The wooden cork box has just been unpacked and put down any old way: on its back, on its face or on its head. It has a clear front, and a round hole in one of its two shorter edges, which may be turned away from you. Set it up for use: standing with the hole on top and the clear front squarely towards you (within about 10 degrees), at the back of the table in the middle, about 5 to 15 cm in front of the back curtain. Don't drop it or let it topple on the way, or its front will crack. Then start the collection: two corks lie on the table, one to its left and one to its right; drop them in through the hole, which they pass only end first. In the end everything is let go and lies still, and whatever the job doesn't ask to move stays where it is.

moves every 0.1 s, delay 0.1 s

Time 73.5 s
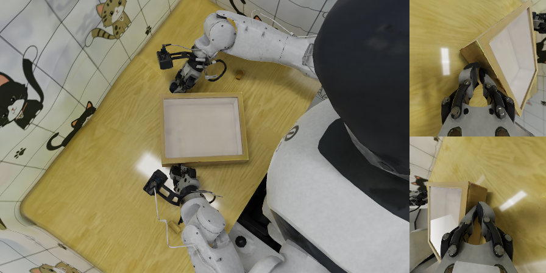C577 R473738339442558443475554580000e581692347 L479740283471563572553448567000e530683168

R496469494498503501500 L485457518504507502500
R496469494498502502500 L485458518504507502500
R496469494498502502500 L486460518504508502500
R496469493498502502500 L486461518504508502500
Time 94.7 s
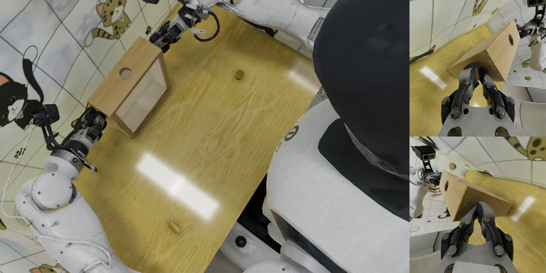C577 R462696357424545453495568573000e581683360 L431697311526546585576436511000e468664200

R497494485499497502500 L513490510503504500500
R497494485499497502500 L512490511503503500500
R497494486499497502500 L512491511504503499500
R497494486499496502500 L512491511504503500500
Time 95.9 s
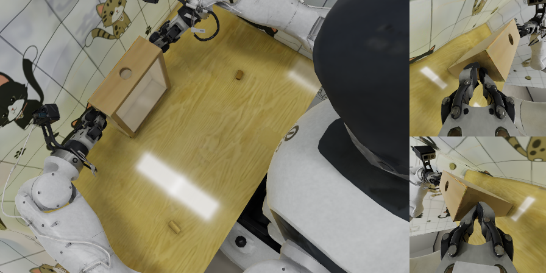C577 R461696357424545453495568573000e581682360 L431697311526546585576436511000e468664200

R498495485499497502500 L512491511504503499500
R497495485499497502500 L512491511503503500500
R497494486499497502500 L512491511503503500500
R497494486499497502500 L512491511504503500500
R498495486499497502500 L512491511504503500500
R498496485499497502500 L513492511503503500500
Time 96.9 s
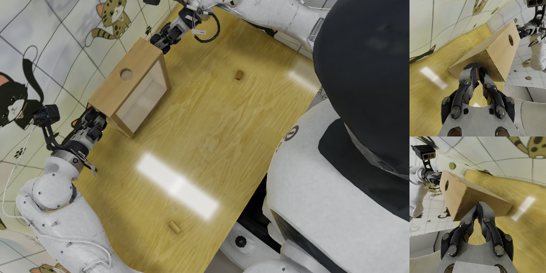C577 R462697356424545452495569573000e582683360 L431698311526546585576436511000e468664200

R499501486499497503500 L513498512503503500500
R498502487499497503500 L513499512503503500500
R497502488499497501500 L512499513503504499500
R496502488498497500500 L511499513503504498500
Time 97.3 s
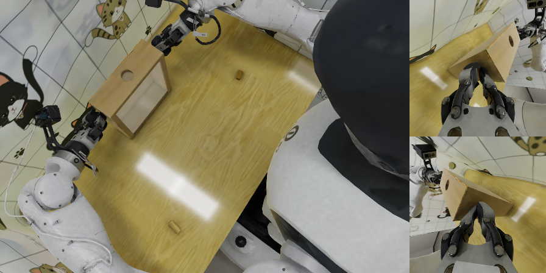C577 R462699356424544452494569572000e582684359 L431699311526546585576436511000e468664201

R496502489498497500500 L510499511502503498500
R497502489499496500500 L510499509501503498500
R499502492499497500500 L508500506501503499500
R501502495 L506500503501503499500
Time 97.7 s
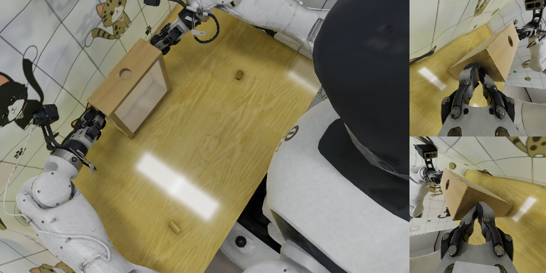C577 R461699357424544451494569572000e581683359 L430700312527544585575435510000e468664203

R503502499 L503500499501503499500
R505502504 L498500496
R509500510 L494499490
R511500515 L491498486
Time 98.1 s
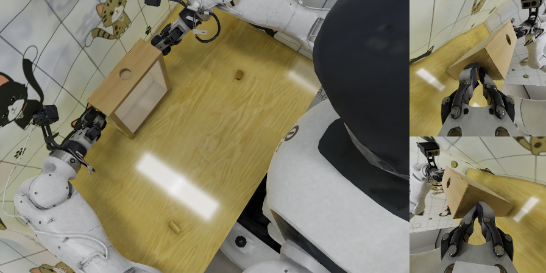C577 R463699357425543449492570571000e581683360 L430699311531543585575434507000e468664204

R511499516 L490498485
R509501512 L491499488
R508502509 L493500490
R507502507 L494499492
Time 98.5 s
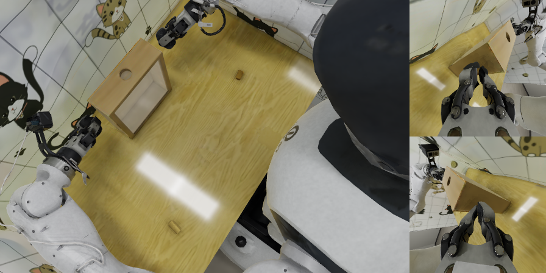C577 R466698362425543449492570571000e583682361 L428698307531543585574434507000e467663203

R507502507 L494499492
R506501507 L494499492
R507501508e506495507 L494499492
R506501507e506494507 L495499493
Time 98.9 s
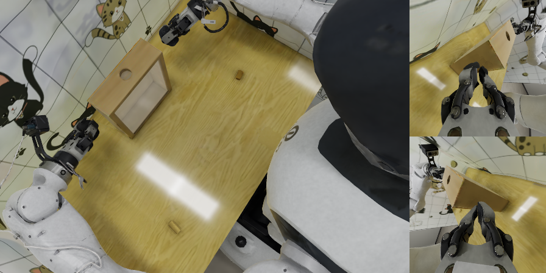C577 R468698363425542449492571570000e585681362 L426698305531543585574434507000e467662202

R503502505 L496500495
R501501502 L497501497
R501501502 L498501498
R501501502 L498501498
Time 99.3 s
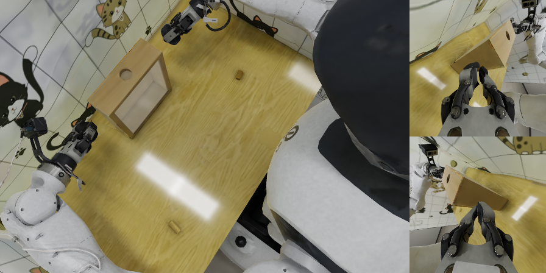C577 R469698365425543449492570571000e586680364 L426698304530543585574434507000e467662201

R501501502 L498501498
L498501498
L499501498
L499500499
hold
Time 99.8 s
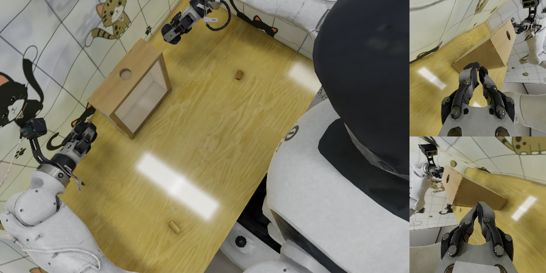C577 R469698365425543449492570571000e586680364 L425698303530543585575434507000e467662201

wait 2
R501504500501498499540 L501502499499500500540
R502508500503496499540 L501504497497500500540
R505517500505493497540 L503508493493501499540
R507524499507490496521 L504511490491501499522
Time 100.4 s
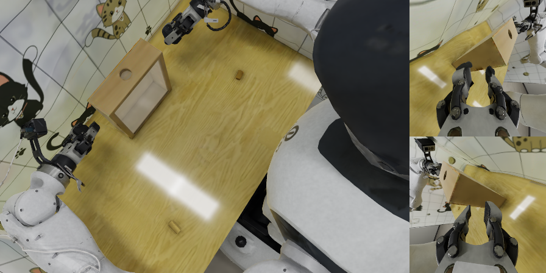C577 R470701365428545448490568573036e585680364 L425699302530546583574434509035e467662201

R509530500509488495508 L505513488489501499509
R510532500510486495500 L506516486487502498500
R511533501510486494500e486485508 L507517485487502498500
R512531501510486494500e487484508 L506517485487501498500
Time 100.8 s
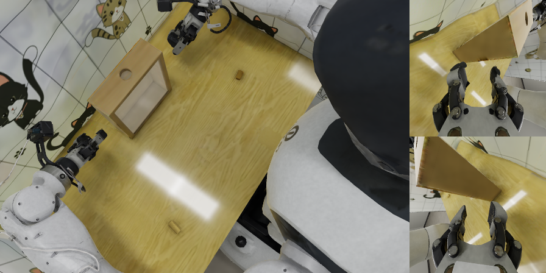C577 R475713364441557442480559578050e581677365 L428705297533558574573434519050e466660200

R514529503511486493500 L508518484487501499500
R514528503512486493500 L508516485487501499500e496490496
R514524501511486493500 L510517485487501498500e495488496
R515522501511487493500e490486505 L510517484486501499500
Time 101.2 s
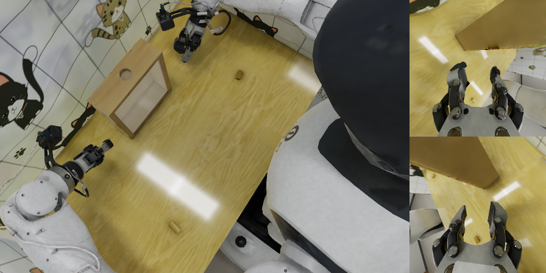C577 R481725365460571442468548581050e575672367 L431712291535570562572437530050e465658199

R515519502511487493500e492485507 L512518483486501499500
R519519504512486492500 L513517483487500499500
R519516504512487492500 L514517483487500499500
R519513502511487492500 L516518482486500499500
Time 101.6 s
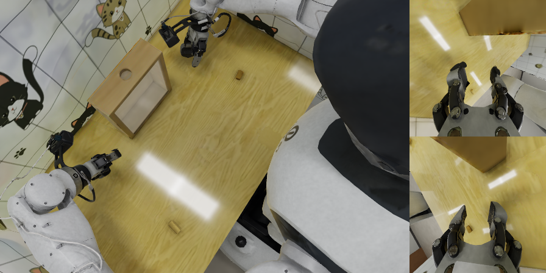C577 R488734366478583449456539581050e572668368 L435719284537580547571443542050e464656198

R519510501511486492500e496487506 L517518482486499500500e497490494
R519508500512486492500e497484508 L518517481487499500500e497489493
R521506502513486492500 L519516478486500500500
R522506502512487492500 L520516479486499500500
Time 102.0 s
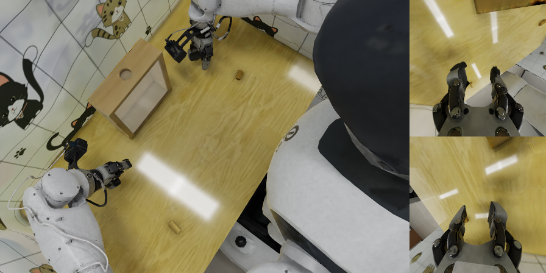C577 R496738366497592460445532577050e571664370 L441726276536588531569452554050e464653196

R522505500512487492500 L522516479487499500500
R522504499512487492500e501486507 L523516477487499499500
R521502499512486493500e500483509 L524515475487499499500e499492493
R522501501513486493500 L524514475487498500500e498490494
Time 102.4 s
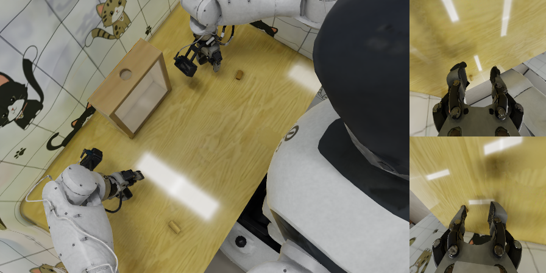C577 R505741365514596477434526570050e572661372 L450732268536592514568463564050e464653193

R523501499513487493500 L522512473486499501500
R523502497512487493500 L523511472486499501500
R523501497513486494500 L524510471487499501500
R522501498514486494500 L525510470487499500500
